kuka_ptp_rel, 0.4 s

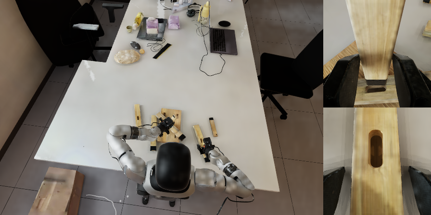R joints 7 -71 28 -24 68 23 -15, 252 -199 11, 66 22 -72, 30 -95 -1, 55. L joints -71 55 -95 -23 -79 3 35, 334 1 121, 72 -55 -42, -66 -72 -20, 25. Camera -146 40 1057, 52 3 -86, 9 -100 3

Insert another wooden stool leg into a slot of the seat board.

R: PTP_REL {A1 0.01, A2 0.01, A3 0.29, A4 0.16, A5 -0.16, A6 -0.30, A7 0.07}
R: GRIP(55.3)
L: PTP_REL {A1 -0.13, A2 -0.14, A3 -0.02, A4 0.08, A5 -0.15, A6 0.05, A7 0.06}
L: GRIP(0.4)
